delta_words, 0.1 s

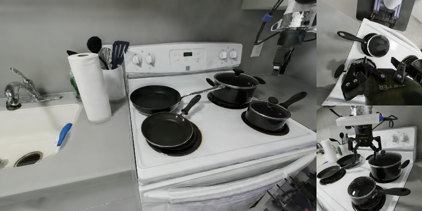R 497 200 553, -3 98 -18, -78 -14 -61, 89. Camera 400, 0 53 85, 100 0 0

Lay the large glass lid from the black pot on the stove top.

R left 31 up 2 away 86 tipaway 5 cw 2 tipright 1
